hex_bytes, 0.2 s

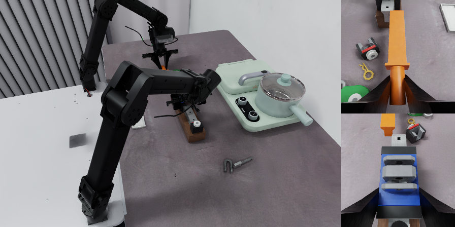R 52 617 675, -18 74 64, 96 -1 27, 52. L -37 628 907, 20 67 -72, -96 -1 -28, 20. Camera 687, -1 71 70, 100 1 0

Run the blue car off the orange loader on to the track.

71F7FC73E8037FB8068B66F28E28628077FA807E5D
